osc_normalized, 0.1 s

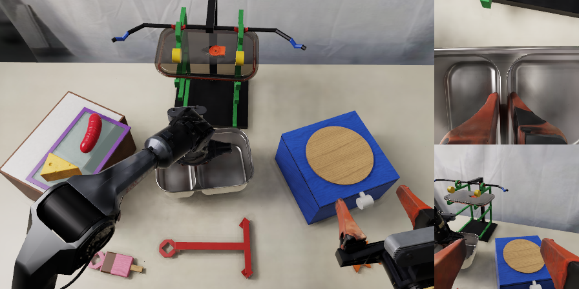R 189 -250 328, 97 20 -17, 20 -98 3, 89. L 398 32 67, 25 4 -97, 12 -99 -1, 13. Camera -20 -20 849, 50 0 -86, 1 -100 0

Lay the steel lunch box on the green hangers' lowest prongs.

[0.000, 0.000, 0.000, 0.000, 0.000, 0.000, -0.74, 0.000, 0.000, 0.000, 0.000, 0.000, 0.000, 1.00]
